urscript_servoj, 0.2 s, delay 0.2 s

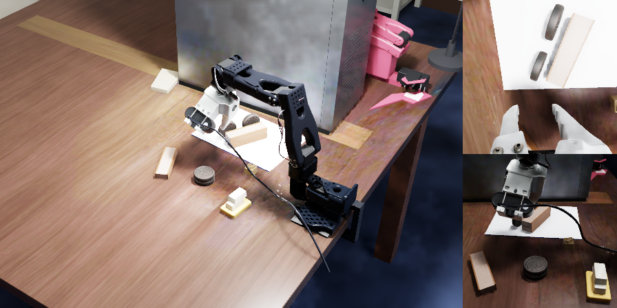R joints 7 17 -18 76 5, 264 -53 71, 17 -13 -98, -97 14 -19, 36. Camera -382 822 833, 45 -65 -62, -82 -57 0
servoj([0.1255, 0.3014, -0.3106, 1.3277, 0.0889])
rq_move(177)

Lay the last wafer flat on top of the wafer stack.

servoj([-0.0305, 0.4180, -0.4707, 1.3342, 0.2144])
rq_move(169)
